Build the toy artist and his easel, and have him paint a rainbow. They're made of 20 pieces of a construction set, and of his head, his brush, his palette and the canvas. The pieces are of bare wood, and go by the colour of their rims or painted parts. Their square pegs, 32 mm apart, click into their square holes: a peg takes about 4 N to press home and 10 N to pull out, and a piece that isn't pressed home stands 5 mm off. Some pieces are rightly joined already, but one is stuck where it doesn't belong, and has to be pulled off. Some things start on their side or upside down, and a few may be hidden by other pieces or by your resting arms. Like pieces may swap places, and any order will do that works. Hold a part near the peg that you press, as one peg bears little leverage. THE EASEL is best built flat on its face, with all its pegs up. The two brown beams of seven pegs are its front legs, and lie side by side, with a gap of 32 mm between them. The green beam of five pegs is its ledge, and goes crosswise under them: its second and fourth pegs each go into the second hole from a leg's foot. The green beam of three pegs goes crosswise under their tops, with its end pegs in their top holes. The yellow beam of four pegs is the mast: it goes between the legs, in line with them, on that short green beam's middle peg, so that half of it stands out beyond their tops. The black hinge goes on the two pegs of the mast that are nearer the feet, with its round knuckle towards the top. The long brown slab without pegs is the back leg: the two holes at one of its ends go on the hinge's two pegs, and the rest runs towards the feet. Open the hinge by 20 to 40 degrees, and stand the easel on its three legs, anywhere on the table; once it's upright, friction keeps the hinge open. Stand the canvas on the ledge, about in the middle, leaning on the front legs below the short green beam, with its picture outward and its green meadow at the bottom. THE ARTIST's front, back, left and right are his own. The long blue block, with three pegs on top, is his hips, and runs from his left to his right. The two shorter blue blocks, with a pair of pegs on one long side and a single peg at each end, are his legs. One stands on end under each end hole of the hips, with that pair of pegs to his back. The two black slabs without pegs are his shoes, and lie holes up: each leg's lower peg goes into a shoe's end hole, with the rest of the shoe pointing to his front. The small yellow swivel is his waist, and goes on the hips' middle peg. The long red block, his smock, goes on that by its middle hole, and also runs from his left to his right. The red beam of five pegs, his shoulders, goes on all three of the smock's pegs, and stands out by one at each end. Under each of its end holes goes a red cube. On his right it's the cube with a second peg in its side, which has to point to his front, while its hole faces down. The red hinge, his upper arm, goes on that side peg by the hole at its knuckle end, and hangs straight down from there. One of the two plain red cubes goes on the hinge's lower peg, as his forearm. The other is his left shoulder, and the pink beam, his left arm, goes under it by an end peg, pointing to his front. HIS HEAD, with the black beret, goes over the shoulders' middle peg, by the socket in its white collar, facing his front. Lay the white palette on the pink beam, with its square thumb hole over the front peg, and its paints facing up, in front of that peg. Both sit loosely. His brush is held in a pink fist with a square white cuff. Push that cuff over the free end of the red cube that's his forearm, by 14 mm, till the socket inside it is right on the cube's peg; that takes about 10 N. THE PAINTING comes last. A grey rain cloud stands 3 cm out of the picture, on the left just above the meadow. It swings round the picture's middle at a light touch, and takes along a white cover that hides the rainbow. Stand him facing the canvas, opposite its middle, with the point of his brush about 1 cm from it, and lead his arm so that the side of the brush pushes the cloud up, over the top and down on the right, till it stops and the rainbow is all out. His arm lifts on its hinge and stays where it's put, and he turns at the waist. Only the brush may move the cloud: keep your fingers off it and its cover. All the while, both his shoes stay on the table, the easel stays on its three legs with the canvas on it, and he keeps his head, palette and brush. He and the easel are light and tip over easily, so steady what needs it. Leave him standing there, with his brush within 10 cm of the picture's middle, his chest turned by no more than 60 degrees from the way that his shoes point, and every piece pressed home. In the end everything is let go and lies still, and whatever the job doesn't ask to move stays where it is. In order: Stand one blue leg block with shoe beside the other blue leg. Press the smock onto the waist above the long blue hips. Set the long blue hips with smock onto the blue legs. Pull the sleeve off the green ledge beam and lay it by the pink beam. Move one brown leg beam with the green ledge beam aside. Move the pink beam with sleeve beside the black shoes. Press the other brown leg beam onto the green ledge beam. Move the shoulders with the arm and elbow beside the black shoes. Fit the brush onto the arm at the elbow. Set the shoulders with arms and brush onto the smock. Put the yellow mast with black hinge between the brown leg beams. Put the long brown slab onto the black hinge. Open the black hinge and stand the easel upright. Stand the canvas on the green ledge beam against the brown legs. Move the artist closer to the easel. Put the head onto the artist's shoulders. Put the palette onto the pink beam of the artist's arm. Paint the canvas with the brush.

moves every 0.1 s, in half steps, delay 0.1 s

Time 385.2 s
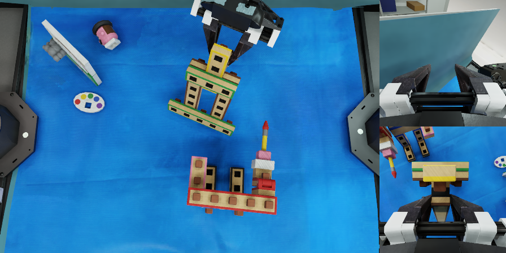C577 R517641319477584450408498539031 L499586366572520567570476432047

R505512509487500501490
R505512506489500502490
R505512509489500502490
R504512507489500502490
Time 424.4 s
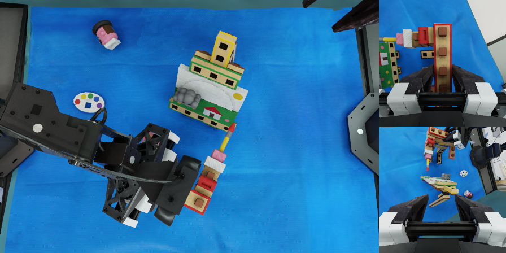C577 R545592310446578468417456534052 L495645258543588480457500410031

L506524486
L505532485499498501490
L508540485499496501490
L505540485
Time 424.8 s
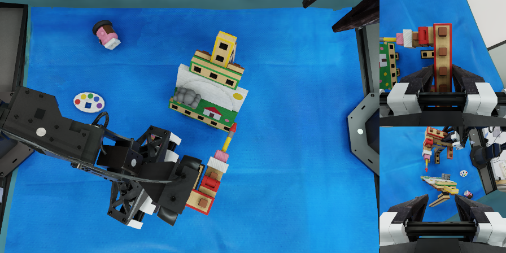C577 R545592310446578468417456534052 L497647257546587480460500408031

L501536486
L498528489
L498524491
L497514494500498500490
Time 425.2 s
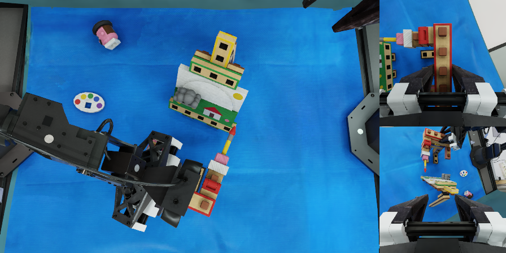C577 R545592310446578468417456534052 L497651256546586480461500408031

L499502496499492499490
L499500496500484497490
L497500494500476500490
L502498493501474499490
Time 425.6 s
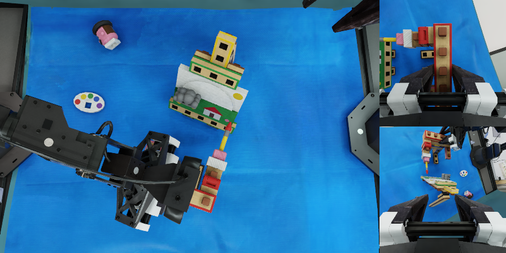C577 R545592310446578468417456534052 L498652257548586484470499405031

L503500492500472500490
L503498492501472499490
L503500492501472499490
L506500492501474499490
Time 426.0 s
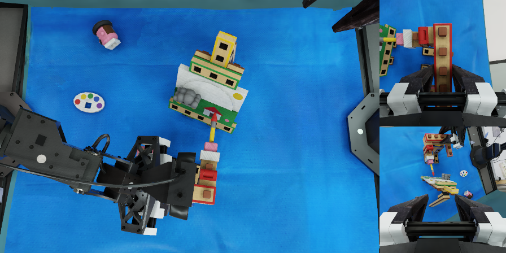C577 R545592310446578468417456534052 L497652258550586493489499401031

L505502493503474500490
L504500496503472500490
L504502496503472500490
L506500495501480499490
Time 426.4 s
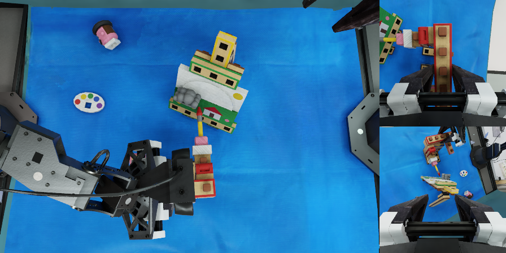C577 R545592310446578468417456534052 L497652258550587503509498400031

L506500495504486499490
L503506497503494500490
L500508503
L500508503504500502518
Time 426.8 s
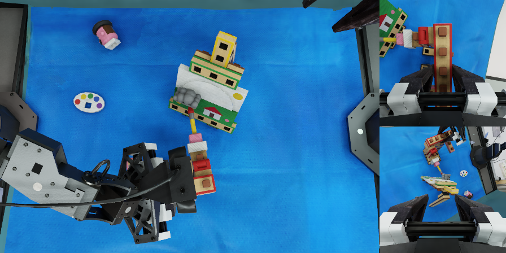C577 R545592310446578468417456534052 L497652258550586508518498402031

L500508500503502500518
L500508500503502500515
L499508499
L497510500
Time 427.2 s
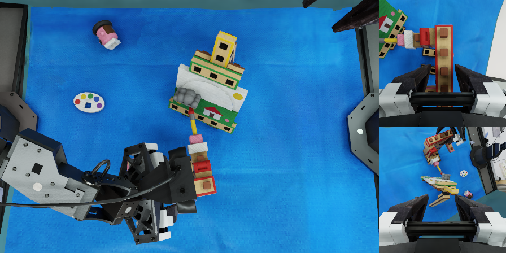C577 R545592310446578468417456534052 L497651258550586507517498402047

L497508500
L497508500
L497508500
L497508500
L497508500
L497510500
L496510501
L496510501
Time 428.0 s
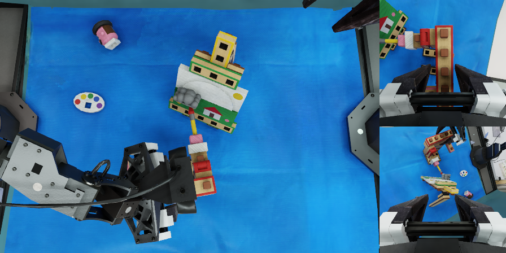C577 R545592310446578468417456534052 L498651258551586508517499401047

L496508498
L497508500
L496508498
L497508500
L497508500
L497508500
L497508500
L497510500
L497508500
L496510501
L496508498
L497506494504500504500
L498504489504500504500
L499500482504500504500
L500502489
L501502499
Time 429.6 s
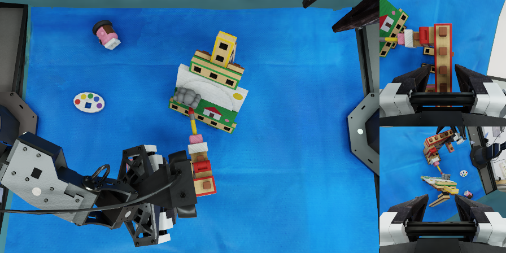C577 R545592310446578468417456534052 L497651258549587509517501402047

L501504501500500500460
L501504499500500500460
L503504500500500500467
L501506501501500501470
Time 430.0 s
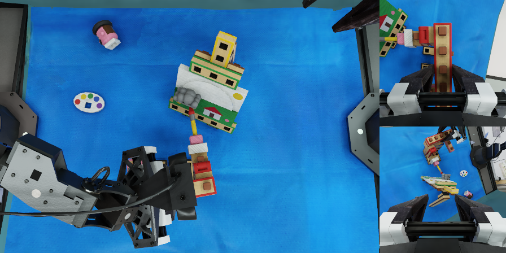C577 R545592310446578468417456534052 L497651257549587510517501401031

L500506500500500503470
L500506500500500503470
L503504500
hold
L501504499
